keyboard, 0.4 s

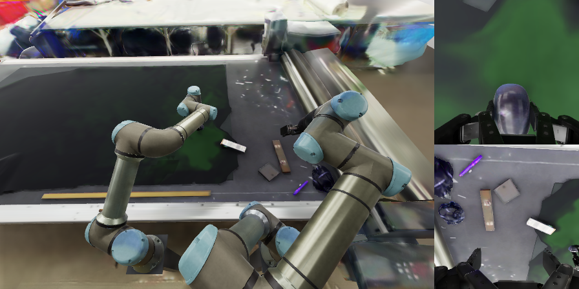R 313 551 486, -3 88 48, -100 -1 -3, 88. L -150 922 894, 0 100 0, -5 0 -100, 49. Camera 974, -1 78 62, 100 2 0

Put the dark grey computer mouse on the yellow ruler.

L> a2 r3 s2 x40
